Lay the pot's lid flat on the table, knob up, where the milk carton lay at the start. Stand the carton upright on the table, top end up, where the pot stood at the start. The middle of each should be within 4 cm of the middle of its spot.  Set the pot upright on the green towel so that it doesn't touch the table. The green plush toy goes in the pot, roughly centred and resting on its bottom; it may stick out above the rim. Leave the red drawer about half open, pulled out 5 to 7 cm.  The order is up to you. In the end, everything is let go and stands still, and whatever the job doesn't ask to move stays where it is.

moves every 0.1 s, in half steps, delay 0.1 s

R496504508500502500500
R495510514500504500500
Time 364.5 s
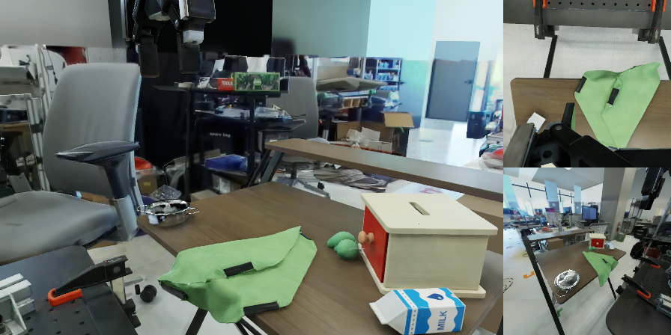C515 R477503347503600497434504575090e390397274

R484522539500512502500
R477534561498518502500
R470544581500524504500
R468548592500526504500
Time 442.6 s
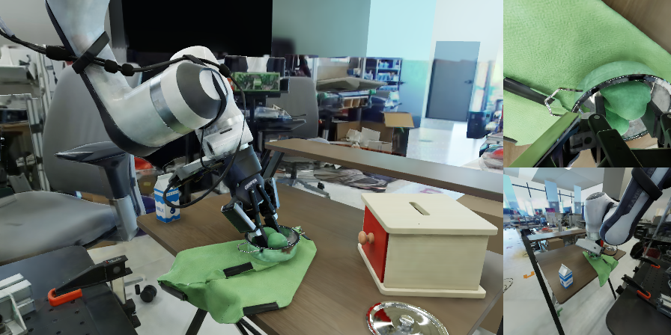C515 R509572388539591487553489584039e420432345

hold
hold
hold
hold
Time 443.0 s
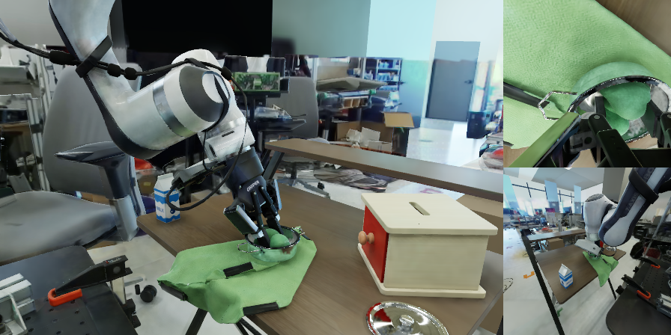C515 R509573389540591487554488584039e421433346

hold
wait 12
R498498498500500500514
R498498498500500500511
R498498498500500500511
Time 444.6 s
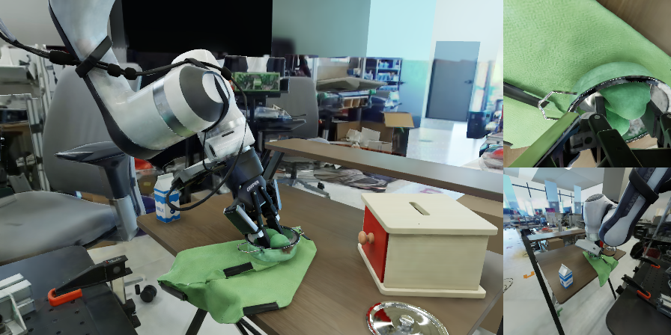C515 R509573389540591487554489584042e421433346

R498498498500500500505
hold
hold
hold
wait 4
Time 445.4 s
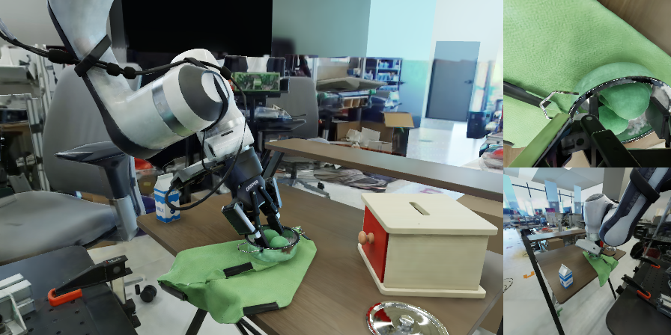C515 R509573388540591487554489584050e420432346

R498492500
R494484502
R498462500498494500500
R502442498498490502500
R527436485494480504500
R551438472492470506500
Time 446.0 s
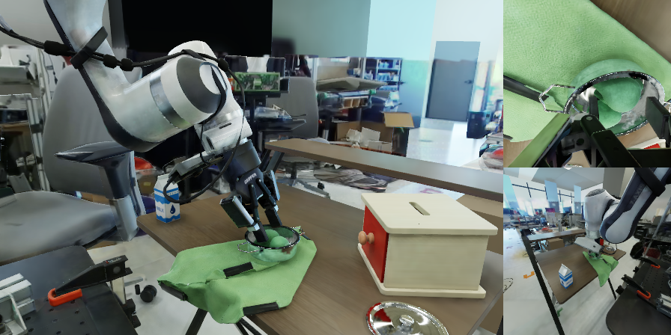C515 R509568390540591489551488585050e420430344

R574454459490464508500
R590468452490460508500
R570484465492468508500
R573494475494466506500
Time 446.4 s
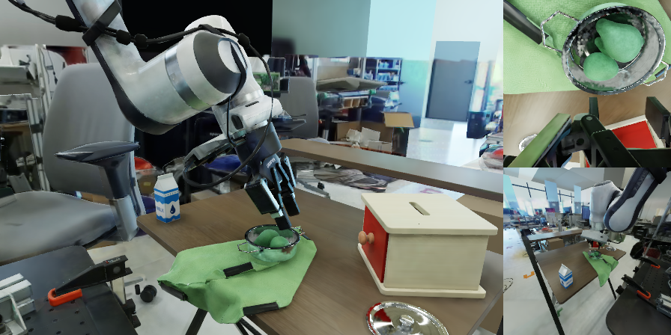C515 R518561384540591491538492592050e426425338

R575498483494464506500
R568502491494468504500
R580506488494468504500
R582508488494470502500
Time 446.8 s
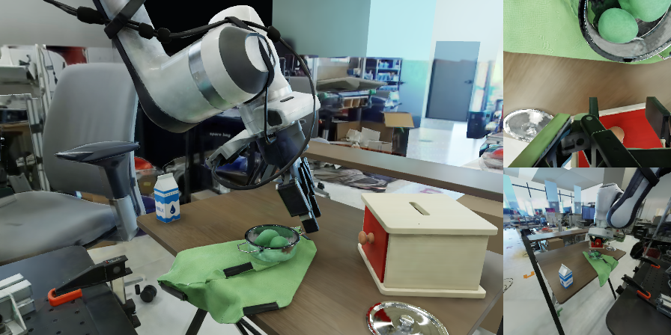C515 R527560379538592494524496597050e434424333

R580512490494470502500
R564514495496478502500
R558524501496482502500
R550532506498484500500
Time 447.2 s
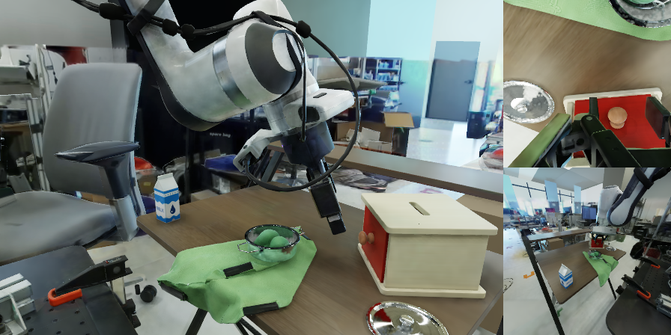C515 R536559376537593497513498599050e440425329

R548536506498486500500
R546536504498488500500
R544534504498490500500
R542530504498492500500
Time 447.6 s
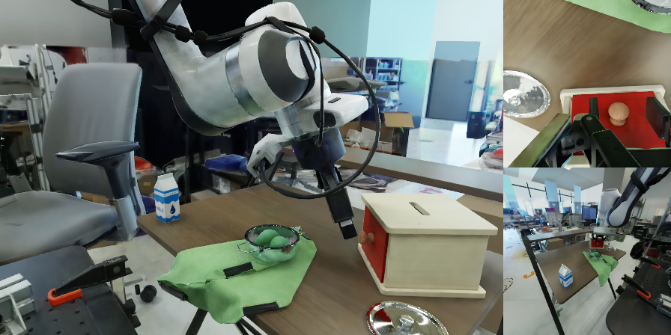C515 R539561376537593498508499600050e444427328

R538530506498494500500
R536532506
R534536506
R530532507
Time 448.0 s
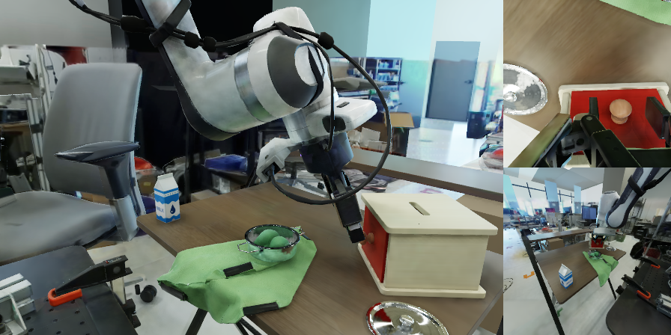C515 R542562376537593498507500600050e446429329

R526528505
R522524505
R520520505
R520520505
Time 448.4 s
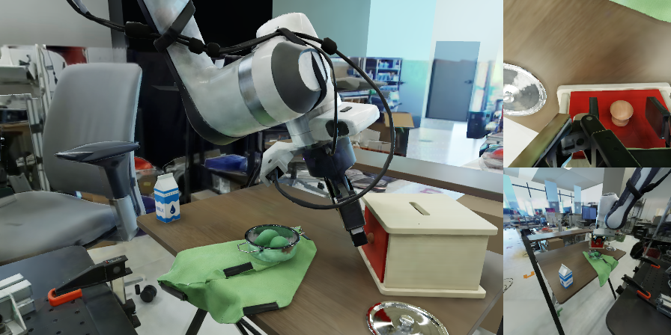C515 R543564376537593497507500600050e447430329

R520520505
R518518503
R512514503
R506508504
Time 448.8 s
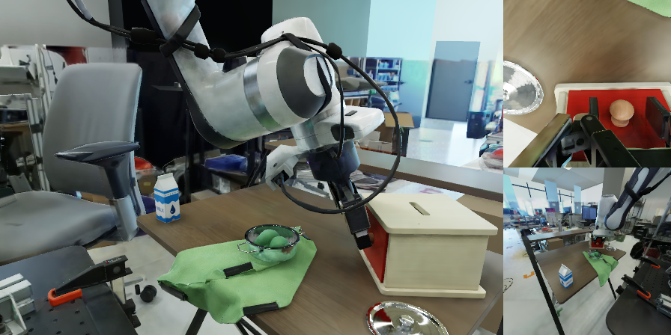C515 R545566376537593498505500600050e448432329

R500502504
R498498502
R496496500
R496496498
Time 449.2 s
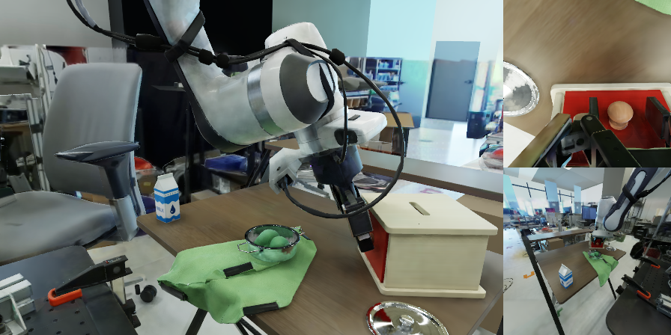C515 R546567377537593498505500600050e449433330

R496496498
R496496498
R496496498
R496496498
R496496498
R496496498
R496496498
R496496498
R496498498
R496498496
R496500496
R496500496
R496500496
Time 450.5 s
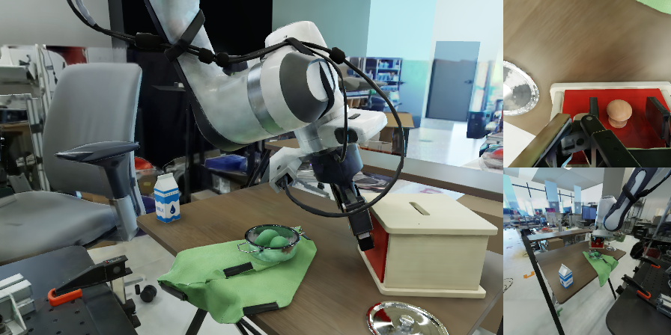C515 R546566377537593498505500600050e449433330

R496500498
hold
hold
hold
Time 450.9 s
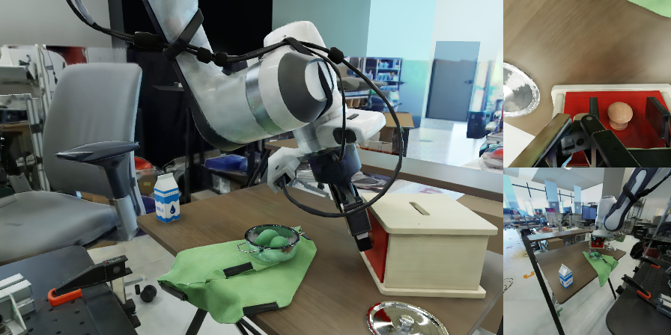C515 R545566377537593498505500600050e449433330

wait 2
R502500498500500500460
R502500498500500500460
R502500498500500500460
R502500500500500500463
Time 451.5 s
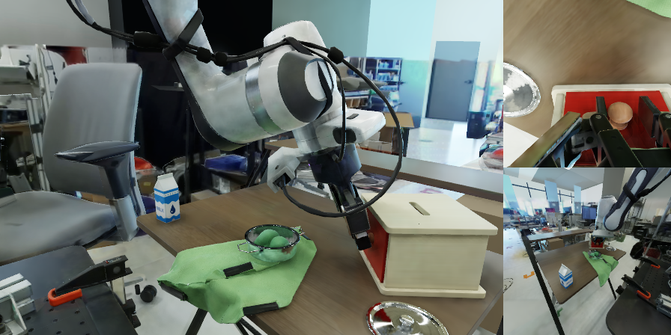C515 R545566376537593498505500600032e449433330

R502500500500500500473
R502500500500500500477
R502500500500500500477
R502500500500500500477
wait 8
R496500500
R492500500
R476500501
R462500502
R446502502
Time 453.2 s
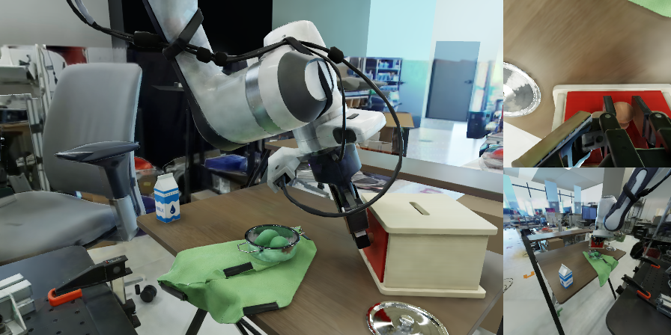C515 R545566376537593498505500600024e448432330

R438502505
R438502505
R450502502
R458502502
